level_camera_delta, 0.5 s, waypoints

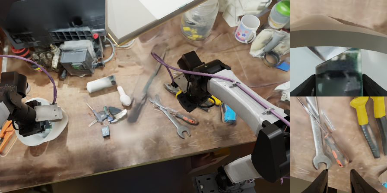R 160 735 331, -4 100 8, 83 -1 55, 26. L -367 734 257, 1 100 8, 30 7 -95, 51. Camera 857, 0 90 45, 100 0 0

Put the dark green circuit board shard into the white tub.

R409500497503504504501 L506500501501505495515
